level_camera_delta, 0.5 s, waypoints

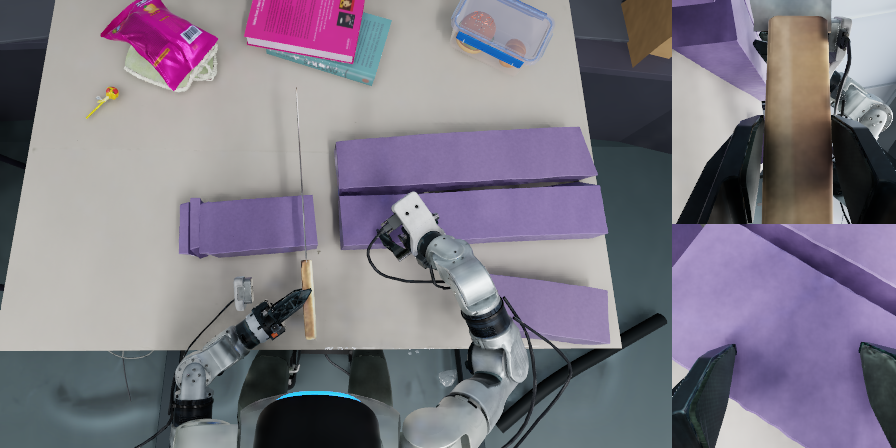R 144 775 194, -40 74 55, 82 1 57, 65. L -18 754 60, 82 -7 58, 5 -98 -19, 33. Camera 854, 4 97 24, 100 -4 0

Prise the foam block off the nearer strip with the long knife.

R409481509502470483500 L296500507498496542467
